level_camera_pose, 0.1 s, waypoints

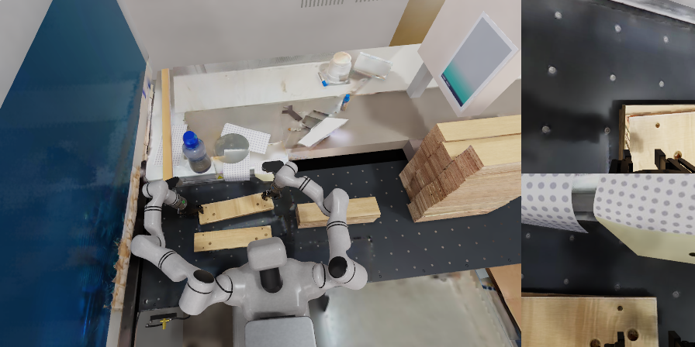R 16 1224 545, -21 97 9, 95 19 24, 51. L -332 1222 464, 28 96 7, 93 -29 21, 32. Camera 1288, -2 87 49, 100 2 0
R504806386479597509595519524051 L417806366528596507593471521032

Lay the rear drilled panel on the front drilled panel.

R504809386479597509595519524050 L416810366528596506594471521031
